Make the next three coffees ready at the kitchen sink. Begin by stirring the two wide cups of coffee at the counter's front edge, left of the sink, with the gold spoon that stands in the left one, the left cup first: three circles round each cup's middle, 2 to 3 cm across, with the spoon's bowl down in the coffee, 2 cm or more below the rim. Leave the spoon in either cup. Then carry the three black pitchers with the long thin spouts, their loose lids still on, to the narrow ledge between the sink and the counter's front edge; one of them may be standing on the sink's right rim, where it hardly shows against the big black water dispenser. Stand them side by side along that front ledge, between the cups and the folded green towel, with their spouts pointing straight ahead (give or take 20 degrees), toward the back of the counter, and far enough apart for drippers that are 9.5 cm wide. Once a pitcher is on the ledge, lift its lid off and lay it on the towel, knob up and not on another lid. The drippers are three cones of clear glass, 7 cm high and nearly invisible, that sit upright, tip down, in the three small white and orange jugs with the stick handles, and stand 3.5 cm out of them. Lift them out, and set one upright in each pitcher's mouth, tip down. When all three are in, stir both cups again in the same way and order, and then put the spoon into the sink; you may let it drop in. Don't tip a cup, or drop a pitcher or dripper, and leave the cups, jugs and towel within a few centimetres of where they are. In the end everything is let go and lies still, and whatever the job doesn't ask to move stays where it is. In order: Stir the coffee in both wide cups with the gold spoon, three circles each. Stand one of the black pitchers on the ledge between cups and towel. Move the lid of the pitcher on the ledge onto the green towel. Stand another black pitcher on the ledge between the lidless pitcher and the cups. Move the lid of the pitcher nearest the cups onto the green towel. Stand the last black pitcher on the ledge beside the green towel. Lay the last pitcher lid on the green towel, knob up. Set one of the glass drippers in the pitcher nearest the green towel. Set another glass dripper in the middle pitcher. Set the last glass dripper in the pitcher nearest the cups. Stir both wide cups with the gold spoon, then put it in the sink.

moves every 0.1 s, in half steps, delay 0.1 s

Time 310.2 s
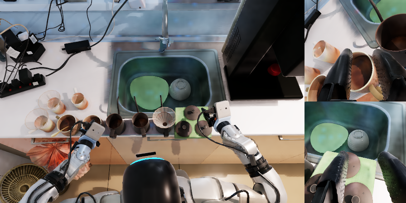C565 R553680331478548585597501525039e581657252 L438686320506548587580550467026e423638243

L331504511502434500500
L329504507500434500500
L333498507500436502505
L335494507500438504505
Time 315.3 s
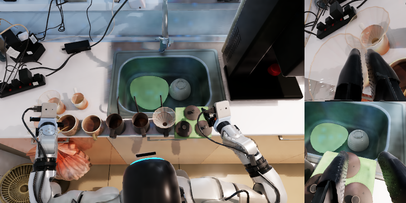C565 R553680331478548585597501525039e581657252 L391682330458548577584552514007e420654252

L663482493502554496494
L661484491502552494494
L659486489500552494494
L658486486500552496494
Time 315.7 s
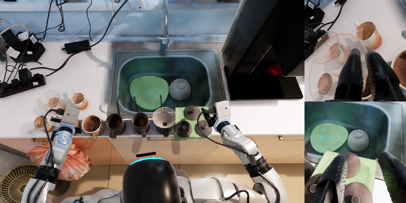C565 R553680331478548585597501525039e581657252 L418679328484549586585551487007e420646245

L652490482498550498494
L650492480496550498494
L646494479496550500494
L638498477496548502494
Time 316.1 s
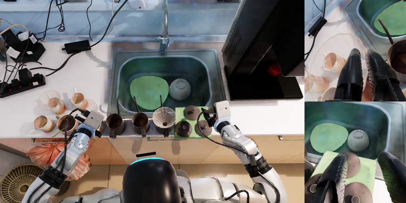C565 R553680331478548585597501525039e581657252 L446675326514548587578549461007e420646247

L626502476494544504494
L596512477492534505494
L572518482490524505494
L533522489490512503494
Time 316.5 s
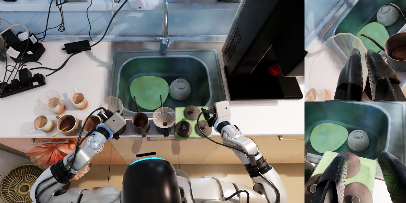C565 R553680331478548585597501525039e581657252 L470672323537547580563550441007e421654257

L513518493492504501494
L498514496
L498510498
L500508498
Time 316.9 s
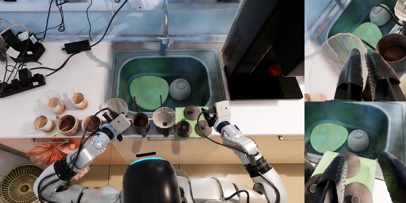C565 R553680331478548585597501525039e581657252 L471673322538549578562549439007e421655259

L500508500
L500508500
L500506500
hold
hold
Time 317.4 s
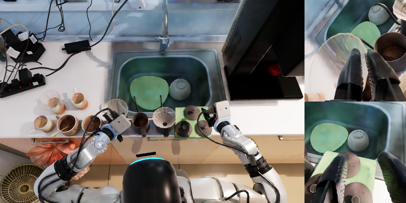C565 R553680331478548585597501525039e581657252 L471674322538550577562548438007e421655260

hold
L530518498500510502494
L559536495500520502494
L583536490500530504494
L587528489500532506494
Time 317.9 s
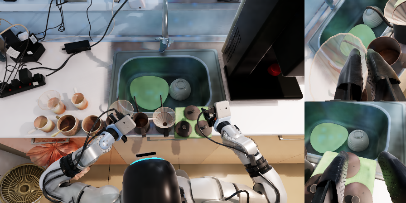C565 R553680331478548585597501525039e581657252 L480679321546551573556547432007e424659265

L573528490500526506494
L553538492498520506494
L526546496500510504494
L514548499
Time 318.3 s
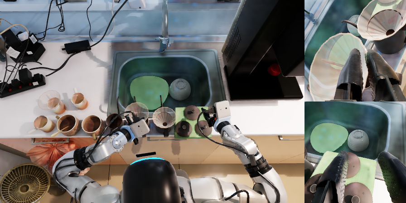C565 R553680331478548585597501525039e581657252 L490684320554553566545548425007e428664271

L506546498
L506540498
L506522498
L504510500
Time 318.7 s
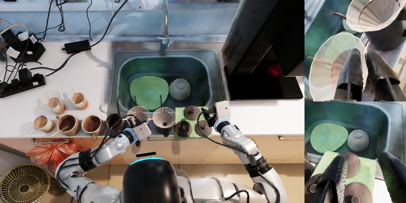C565 R553680331478548585597501525039e581657252 L491692320554553565545548424007e428668269

L504502498
L502502496
L502502496
L502502496
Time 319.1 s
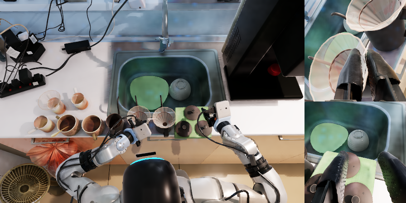C565 R553680331478548585597501525039e581657252 L491693320554552566545549425007e428668269

L502502496
L502502496
L502502496
L502502496
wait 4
L500500500500500500516
L500500500500500500516
L500498502502500500511
L500494502
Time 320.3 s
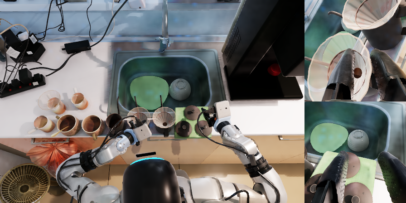C565 R553680331478548585597501525039e581657252 L491693319554553565544548424021e428668269

L500494502
L500496502
L491482489
L480468478
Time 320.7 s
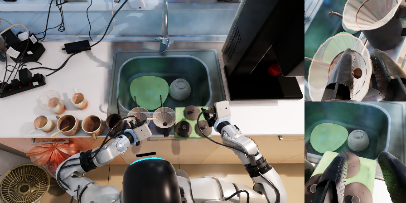C565 R553680331478548585597501525039e581657252 L491693319554553565544549424021e428668269

L472462470498496498500
L470462470498496496500
L459466485501484488500
L448466496504476480500
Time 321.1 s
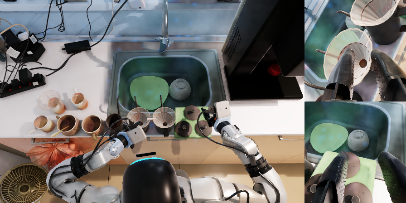C565 R553680331478548585597501525039e581657252 L484686315551552568548549427021e423662261

L431460511506460470500
L414450523511450463500
L405446529513444459506
L399442534517440457506e501420442
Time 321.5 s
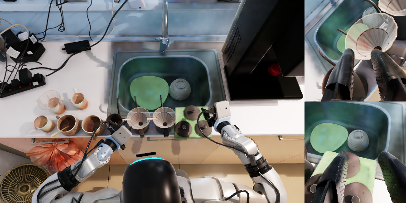C565 R553680331478548585597501525039e581657252 L469682316538543582574539446023e420655249

L411442531517446463500e509416467
L424448528515454465500
L426456526513456465500
L420454528515454467500
